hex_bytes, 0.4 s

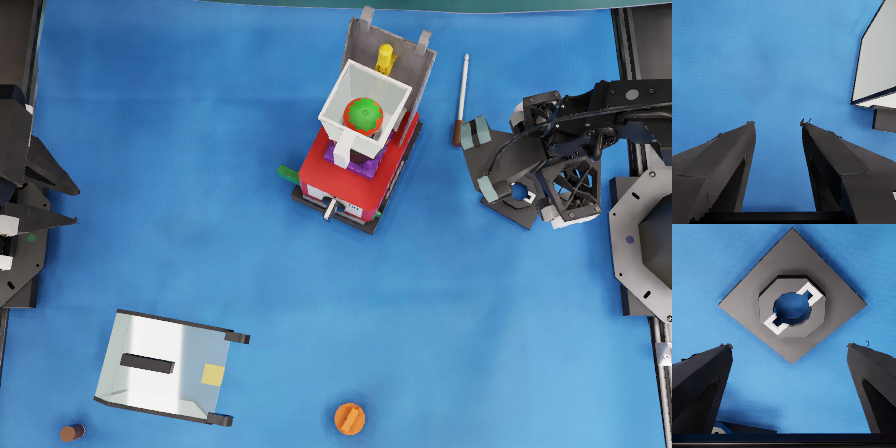R 260 712 221, 1 100 0, -24 0 97, 62. L -257 564 147, 50 87 -1, 1 -1 -100, 24. Camera 790, 1 97 22, 100 -1 0

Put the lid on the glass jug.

80380F94A7FE8047FC112800800800800800800A11
